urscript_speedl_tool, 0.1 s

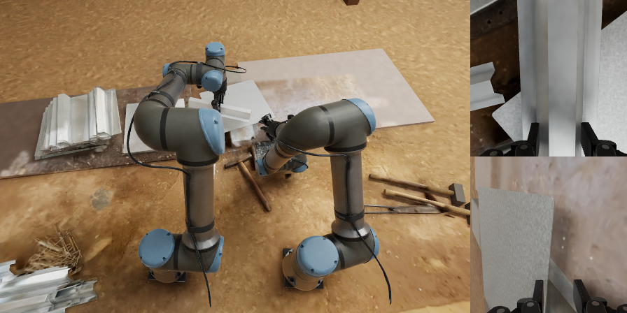R 133 1019 849, -41 58 70, 29 81 -51, 32. L -77 934 888, 0 100 0, 28 0 96, 42. Camera 1074, 0 84 54, 100 0 0

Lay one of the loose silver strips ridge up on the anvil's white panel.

speedl(in_tool([0.043, -0.007, -0.147, -0.16, 0.03, 0.02]), a=5) # right
rq_move(161) # right
speedl(in_tool([-0.092, 0.223, 0.037, 0.00, 0.00, 0.00]), a=5) # left
rq_move(250) # left
